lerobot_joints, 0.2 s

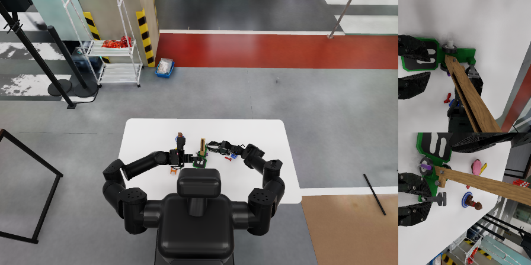R joints -55 -33 90 -50 -37 -27 25, 564 -68 42, 39 79 -47, 91 -25 33, 11. L joints -49 42 -75 -96 110 25 24, 458 -11 57, 34 -61 -72, -25 -79 55, 21. Camera -189 -4 1384, 54 0 -84, 1 -100 1
{"right_j1.pos": -54.5, "right_j2.pos": -32.7, "right_j3.pos": 90.3, "right_j4.pos": -49.6, "right_j5.pos": -37.0, "right_j6.pos": -27.3, "right_j7.pos": 25.2, "right_grip.pos": 11, "left_j1.pos": -49.1, "left_j2.pos": 41.6, "left_j3.pos": -75.1, "left_j4.pos": -96.5, "left_j5.pos": 109.8, "left_j6.pos": 24.7, "left_j7.pos": 24.3, "left_grip.pos": 23}

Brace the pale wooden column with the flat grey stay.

{"right_j1.pos": -53.7, "right_j2.pos": -35.0, "right_j3.pos": 92.5, "right_j4.pos": -53.3, "right_j5.pos": -27.9, "right_j6.pos": -30.0, "right_j7.pos": 13.3, "right_grip.pos": 0, "left_j1.pos": -49.1, "left_j2.pos": 41.6, "left_j3.pos": -75.1, "left_j4.pos": -96.5, "left_j5.pos": 109.8, "left_j6.pos": 24.7, "left_j7.pos": 24.3, "left_grip.pos": 24}
